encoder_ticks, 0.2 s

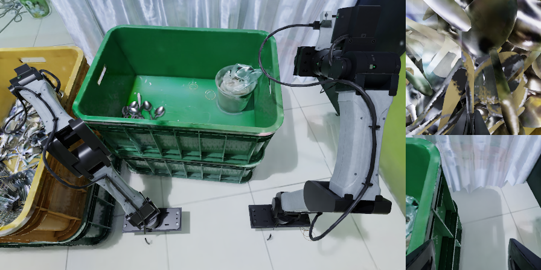R joints -4 81 117 -75 0 0, 330 -253 522, 78 -6 -62, -8 -100 0, 59. L joints 41 116 116 -77 1 0, 332 512 281, 19 13 -97, 65 -76 2, 4. Camera -120 33 941, 48 0 -87, -3 -100 -2
2003,2969,3385,1197,2051,2050,59,2514,3367,3373,1171,2064,2047,4

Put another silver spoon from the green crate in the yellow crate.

2003,2969,3385,1197,2051,2050,60,2515,3374,3363,1252,2050,2045,1
